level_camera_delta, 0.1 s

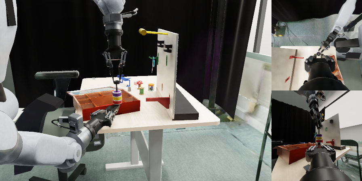R -76 342 884, 51 -20 84, 85 0 -52, 16. L -74 235 886, 5 97 -25, -98 0 -18, 23. Camera 406, 0 30 95, 100 0 0

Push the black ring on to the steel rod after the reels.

R500500500500500500484 L499506500500500500485
